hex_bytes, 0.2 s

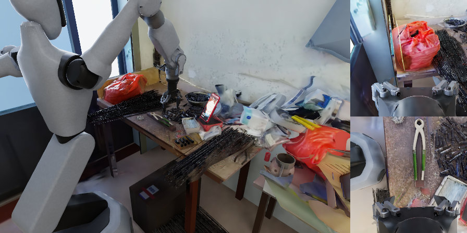R -20 548 1102, -4 100 5, 76 0 65, 89. L -722 461 1421, 67 58 45, 56 -1 -83, 90. Camera 681, 0 47 88, 100 0 0

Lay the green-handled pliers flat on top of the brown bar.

59F79471B80487A810009800800800800800800000
